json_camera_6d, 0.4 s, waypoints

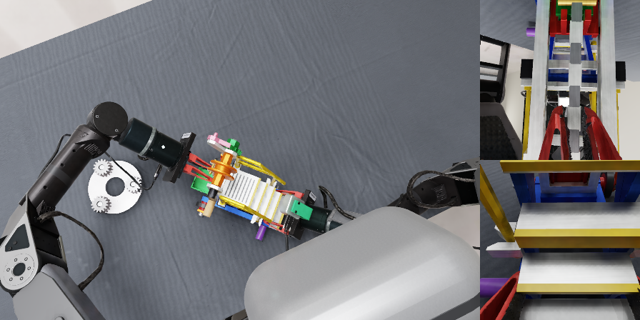R 86 116 872, -80 -19 57, 37 -90 22, 71. L -64 29 767, 78 43 45, 37 -90 22, 10. Camera 923, 0 -23 -97
{"right": {"position": [0.086, 0.116, 0.872], "rotation": [-0.469, -0.389, -0.793, 0.375, -0.901, 0.220], "gripper": 0.071}, "left": {"position": [-0.064, 0.029, 0.767], "rotation": [-0.500, 0.004, 0.866, 0.370, -0.903, 0.218], "gripper": 0.010}}

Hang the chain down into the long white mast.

{"right": {"position": [0.086, 0.116, 0.872], "rotation": [-0.469, -0.389, -0.793, 0.375, -0.901, 0.221], "gripper": 0.031}, "left": {"position": [-0.061, 0.030, 0.768], "rotation": [-0.467, 0.023, 0.884, 0.370, -0.903, 0.219], "gripper": 0.000}}
